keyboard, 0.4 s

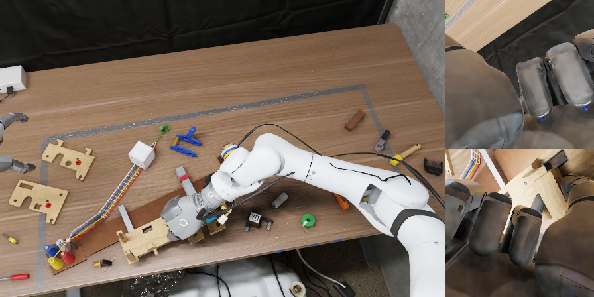R -109 1057 337, -26 87 43, 88 4 46, 23, tips -60 -147 231, -58 -178 232, -30 -145 134, -9 -147 130, 10 -154 122. L -442 816 434, 12 94 31, -25 -28 93, 95, tips -74 115 223, -77 229 222, -30 153 127, -9 155 123, 10 161 115. Camera 1131, 0 88 47, 100 0 0

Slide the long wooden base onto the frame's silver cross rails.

R> a2 f10 s1 x23
